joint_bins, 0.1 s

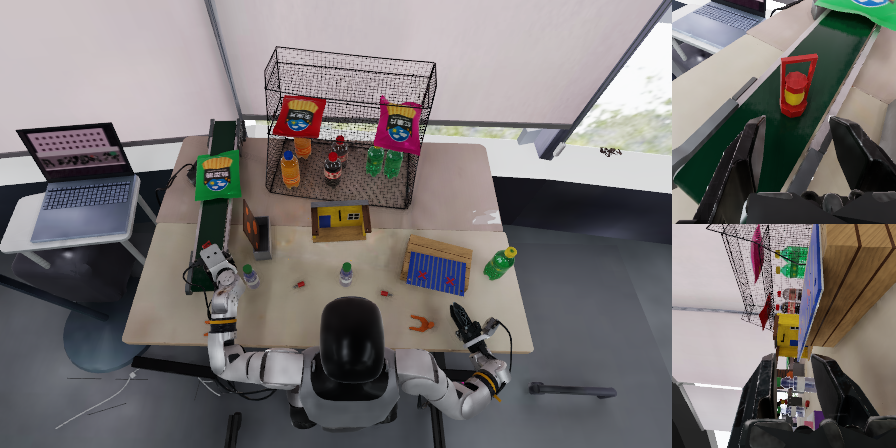R joints 12 -38 -41 31 77 68 64, 201 -316 81, 90 41 10, 11 0 -99, 25. L joints -15 51 15 -4 -71 43 44, 342 380 111, 72 50 -48, 58 -82 2, 47. Camera -146 44 1126, 51 -2 -86, -1 -100 2

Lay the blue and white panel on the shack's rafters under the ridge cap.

125 128 128 129 130 130 121 77 128 128 128 128 128 128 128 149
